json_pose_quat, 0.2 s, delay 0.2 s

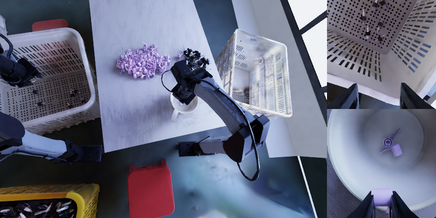R 261 -201 531, 8 -7 -99, -69 -73 0, 18. L 331 467 562, 16 8 -98, 71 -70 5, 44. Camera 29 -15 1157, 26 -15 -95, -4 -99 14
{"right": {"position": [0.261, -0.201, 0.531], "rotation": [0.019, 0.928, -0.369, 0.053], "gripper": 0.018}, "left": {"position": [0.331, 0.467, 0.562], "rotation": [0.008, -0.918, -0.386, -0.090], "gripper": 0.044}}

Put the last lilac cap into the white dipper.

{"right": {"position": [0.274, -0.223, 0.471], "rotation": [0.021, 0.928, -0.364, 0.074], "gripper": 0.004}, "left": {"gripper": 0.045}}
